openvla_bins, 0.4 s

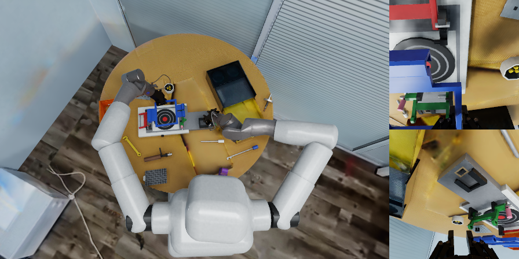R 62 -76 1148, -33 -24 91, -69 73 -5, 20. L -157 -149 1220, 41 25 88, -10 -95 31, 9. Camera 1227, 0 -31 -95

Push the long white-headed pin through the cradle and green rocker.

128 128 128 128 128 128 69 130 130 134 128 123 129 0
